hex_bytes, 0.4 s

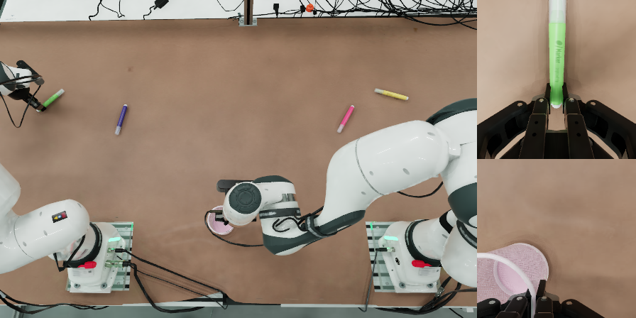R -29 965 118, -11 99 0, 99 11 -1, 6. L -832 1032 587, 1 100 0, 76 -1 -64, 16. Camera 1044, -1 95 33, 100 1 0

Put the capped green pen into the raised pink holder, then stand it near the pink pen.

8007F47837FA7F9801FF380481374D7D47ED7CEFF1
